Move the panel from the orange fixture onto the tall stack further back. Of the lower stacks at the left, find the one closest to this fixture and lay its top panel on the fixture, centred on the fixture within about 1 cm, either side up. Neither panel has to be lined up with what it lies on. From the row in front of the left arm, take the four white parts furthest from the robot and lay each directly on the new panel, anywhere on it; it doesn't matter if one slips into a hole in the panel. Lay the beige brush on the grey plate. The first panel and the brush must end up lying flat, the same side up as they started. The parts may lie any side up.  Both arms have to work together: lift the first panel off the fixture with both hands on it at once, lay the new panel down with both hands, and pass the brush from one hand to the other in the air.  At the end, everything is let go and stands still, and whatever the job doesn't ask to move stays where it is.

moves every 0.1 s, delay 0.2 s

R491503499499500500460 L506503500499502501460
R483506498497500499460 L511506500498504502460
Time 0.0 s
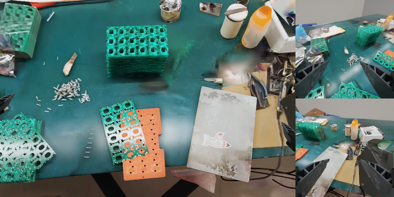C567 R602665302482557580597498523083e602587185 L399666326537558572588504452083e382623202

R472510496495499499460 L518509501497506503460
R466511495495499499473 L521510501497507504469
R467511495496499500485 L521508501497506504481
R466511495495498500495 L522509501497506504493
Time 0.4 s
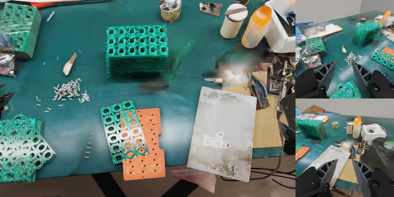C567 R595667301483561577597498523032e602587185 L403669326539562568585505447032e381622205

R465512495494499499500 L524510501497508504500
R461512496495499499500 L525511501496509504500
R460513495495498500500 L525511502496508505500
R461513495494498500500 L525511502496508505500
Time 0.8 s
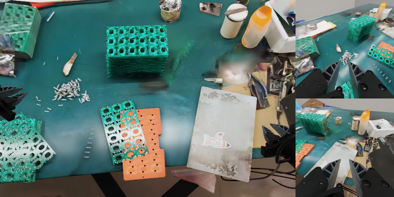C567 R583672299484567573597497523022e603587187 L412673326542567561579506439020e378620210

R461512495494498499500 L526511501496508504500
R460512495494498499500 L525511501496508504500
R460512495494498500500 L525511501496508505500
R460512495495498500500 L524511502496508505500
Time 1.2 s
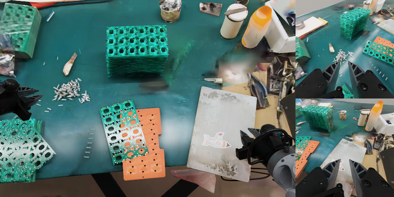C567 R569677298485572567597497524022e605589193 L422678327544573552572507430020e374616219

R460512495495498500500 L524511502496509505500
R459513494494498500500 L523511502496508505500
R459512495494498499500 L522510502497508505500
R459512495494497499500 L521508503497508504500
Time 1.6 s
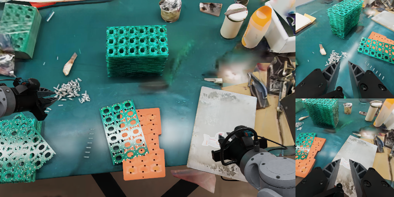C567 R555681296486577562597498524022e608592205 L432684326544579542563507422020e372613231

R458512495494497500500 L520507504497508504500
R459512494494497500500 L520506504497507503500
R459513494494497500500 L520507504497507503500
R460513495493497499500 L518508504497507503500
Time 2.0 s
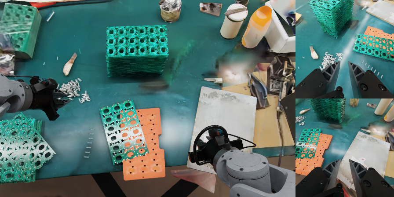C567 R541686294487583555597498525022e608598221 L440688326543584533553506415020e375617240

R460513496493498499500 L519508503497507503500
R460513496495498499500 L521510503497506503500
R460515495496497500500 L525513503497506503500
R461516495496497500500 L526515502497506503500
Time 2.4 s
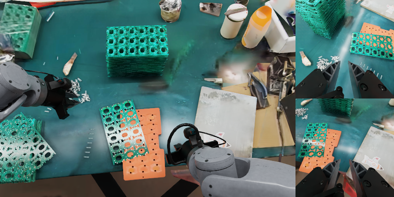C567 R527691292489588547597499526022e604605240 L446692327541588524544504410020e379623247

R465515495496498499500 L523513502498505502500
R469513496496499500500 L518511502498505502500
R475511496497499500500 L514509501498504502500
R481509497 L512507502498503501500
